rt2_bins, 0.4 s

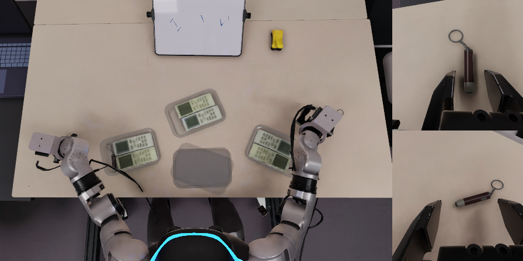R 365 -379 40, 68 -55 -48, -62 -78 0, 65. L 285 428 20, 15 68 -72, 98 -22 -1, 34. Camera 153 -13 846, 21 1 -98, -2 -100 -2

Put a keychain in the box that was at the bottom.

0 128 128 128 128 128 128 59 130 133 122 128 128 128 155
